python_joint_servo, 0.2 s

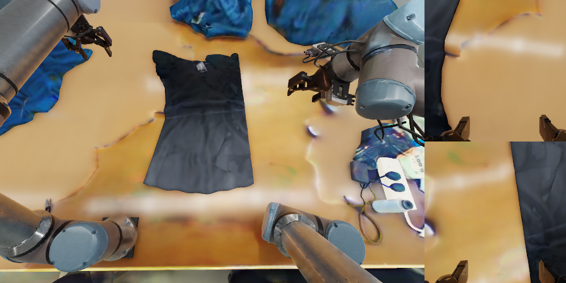R joints 72 -107 117 -111 -78 -5, 449 -306 273, 24 13 -96, 17 97 18, 88. L joints 86 -69 75 -95 -90 -14, 651 442 259, 0 0 -100, -17 99 0, 87. Camera 77 1 759, 39 -1 -92, -1 -100 0
right.servo_j([1.264, -1.866, 2.039, -1.935, -1.367, -0.080])
right.gripper.move(0.088)
left.servo_j([1.492, -1.196, 1.302, -1.663, -1.574, -0.236])
left.gripper.move(0.087)

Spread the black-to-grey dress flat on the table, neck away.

right.servo_j([1.518, -1.702, 2.091, -2.082, -1.436, 0.245])
